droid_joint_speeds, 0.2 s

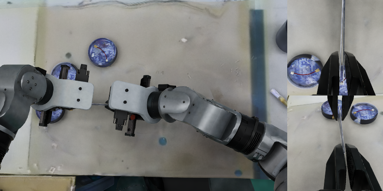R joints -25 -19 33 -16 18 45 23, 256 58 55, 36 79 -49, 89 -44 -7, 4. L joints -80 54 -85 20 -15 3 -72, 286 125 44, -15 -19 -97, -90 43 5, 6. Camera 140 -54 713, 17 6 -98, -33 -94 -12

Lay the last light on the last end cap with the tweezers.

[-0.07, 0.09, 0.04, 0.09, -0.02, 0.01, -0.04, 1.00, 0.02, 0.00, 0.00, 0.15, 0.01, -0.15, -0.03, 0.98]
